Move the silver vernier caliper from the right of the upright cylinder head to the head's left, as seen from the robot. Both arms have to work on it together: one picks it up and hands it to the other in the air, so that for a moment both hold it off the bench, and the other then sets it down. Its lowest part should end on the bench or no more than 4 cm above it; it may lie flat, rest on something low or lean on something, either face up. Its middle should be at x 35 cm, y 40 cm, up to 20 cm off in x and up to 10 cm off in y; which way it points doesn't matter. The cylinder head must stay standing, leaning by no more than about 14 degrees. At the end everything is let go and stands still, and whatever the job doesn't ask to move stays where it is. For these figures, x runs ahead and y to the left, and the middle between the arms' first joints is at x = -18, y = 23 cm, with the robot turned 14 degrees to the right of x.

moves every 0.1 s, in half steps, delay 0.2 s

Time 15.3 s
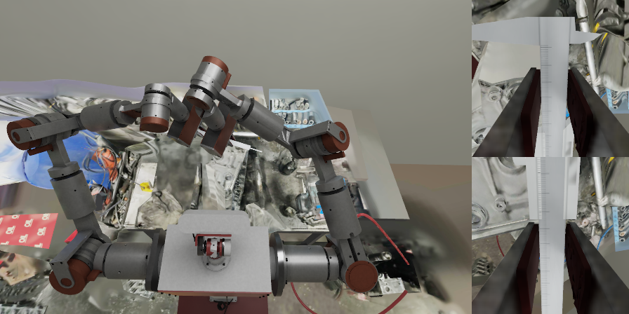C559 R499676371524593527537466586016e551644349 L472683386525592529536464586016e377643360

L500500500500500500485
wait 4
R500500500500500500527
R502500500500500500527
R500500500500500500516
hold
hold
hold
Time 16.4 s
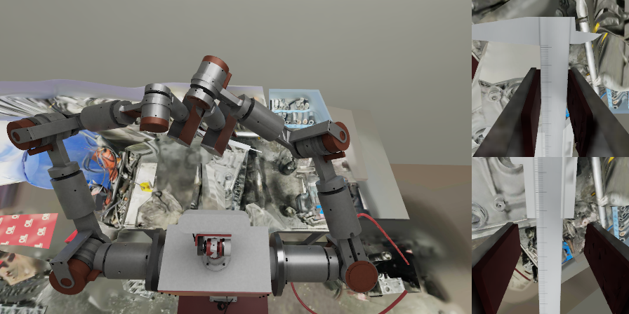C559 R499676371524593527537466586042e551644349 L472683386525592529536463586016e377643360

R498488498500500500518
R494478494500500500518
R496482494502500500505
R496482494e501470474
R494476494e498464466
R494472494
